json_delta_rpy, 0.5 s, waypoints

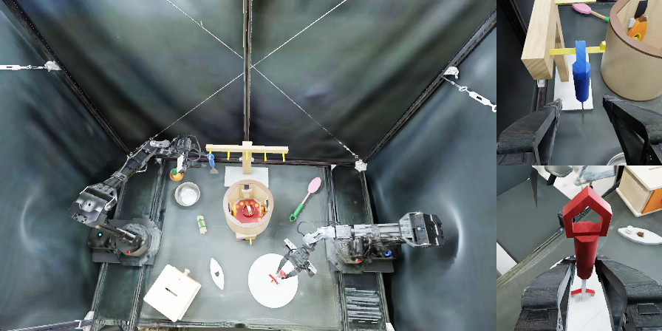R -128 -146 208, -62 64 -46, 72 70 1, 17. L 315 178 234, 3 -86 -51, -100 -2 -3, 42. Camera -204 -17 1252, 44 0 -90, 3 -100 1

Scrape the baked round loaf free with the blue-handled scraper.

{"right": {"position": {"x": 3.3, "y": -7.2, "z": -2.7}, "rotation": {"roll": -0.3, "pitch": -0.4, "yaw": 0.5}, "grip": 0.00}, "left": {"position": {"x": -2.7, "y": 0.0, "z": -1.8}, "rotation": {"roll": 0.0, "pitch": 0.8, "yaw": 0.9}, "grip": 0.68}}
